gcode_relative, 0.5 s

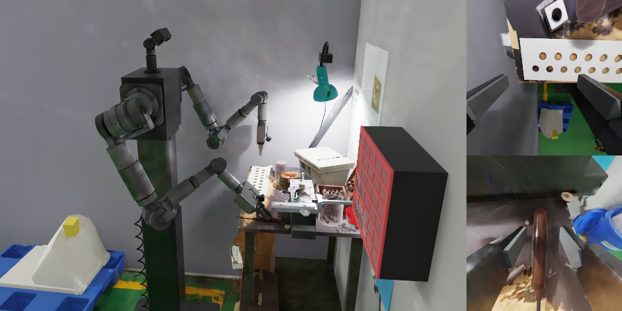R 500 -150 37, 74 -6 -67, -9 -100 -1, 39. L 449 422 120, -1 1 -100, 0 -100 -1, 80. Camera 516 -1714 871, -10 93 -34, 99 10 0

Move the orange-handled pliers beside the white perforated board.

T1 G91 G1 X-10.4 Y0.0 Z21.7 A0.0 B0.0 C0.0 S37.9
